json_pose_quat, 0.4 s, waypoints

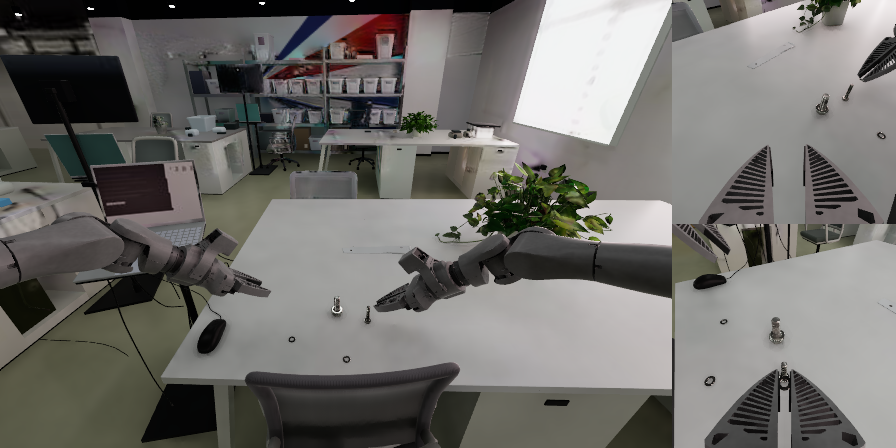R 614 -95 84, 35 61 -71, 86 -50 0, 13. L 622 235 139, 47 -53 -70, -75 -66 0, 42. Base. Camera 43 25 630, 89 0 -45, 0 -100 0
{"right": {"position": [0.614, -0.095, 0.084], "rotation": [0.189, -0.803, -0.461, -0.329], "gripper": 0.013}, "left": {"position": [0.622, 0.235, 0.139], "rotation": [0.158, 0.840, -0.382, 0.351], "gripper": 0.042}, "base": [0.000, 0.000, 0.000]}

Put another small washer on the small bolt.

{"right": {"position": [0.616, -0.091, 0.082], "gripper": 0.010}, "left": {"gripper": 0.044}}
